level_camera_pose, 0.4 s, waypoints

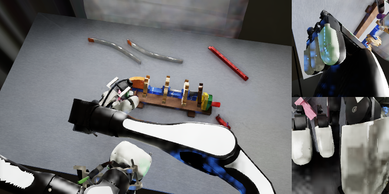R -38 676 282, 89 43 17, 46 -87 -20, 15, tips 39 93 67, 42 56 74, 24 77 -1, 40 74 -13, 55 71 -26. L -43 655 28, 15 88 -44, 32 38 87, 89, tips 14 -131 84, 17 -18 93, 15 -74 14, 32 -73 3, 49 -72 -7. Camera 750, 0 92 40, 100 0 0
R491669320589543517546413480015t500500500i500500500m500500500r500500500l500500500 L489664257515588456532538587089t500500500i500500500m500500500r500500500l500500500

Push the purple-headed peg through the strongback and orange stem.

R491669321589543517546413480000 L489664257515588456532538587094t500501500
